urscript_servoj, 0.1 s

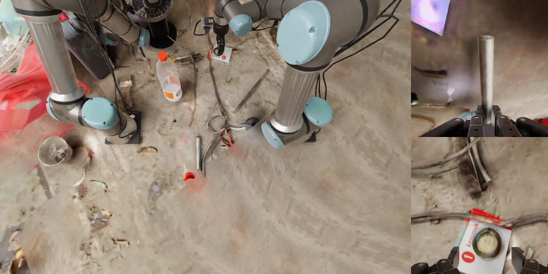R joints 116 -72 113 -130 -90 113, 415 -58 63, 0 0 -100, 100 6 0, 73. L joints 75 -58 124 -200 -80 13, 663 421 60, 71 -1 -71, 28 92 27, 15. Camera -304 29 991, 26 -1 -97, -1 -100 1
servoj([2.0178, -1.2635, 1.9658, -2.2712, -1.5653, 1.9638]) # right
rq_move(44) # right
servoj([1.3114, -1.0066, 2.1654, -3.4965, -1.4020, 0.2220]) # left
rq_move(212) # left

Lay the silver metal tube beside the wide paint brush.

servoj([1.2451, -0.9035, 2.2090, -3.8584, -1.1494, 0.1821]) # left
rq_move(255) # left
